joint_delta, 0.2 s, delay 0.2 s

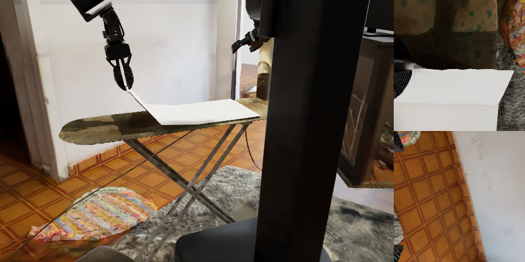R joints -10 -11 3 -103 -11 53 4, 589 -237 199, 80 12 -59, 13 -99 -2, 105. L joints -51 80 -76 -97 114 56 22, 300 400 146, 1 -15 -99, 0 -99 15, 9. Camera -864 594 430, 86 -35 -37, -38 -93 0

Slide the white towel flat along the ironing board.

L596408527655335461436491
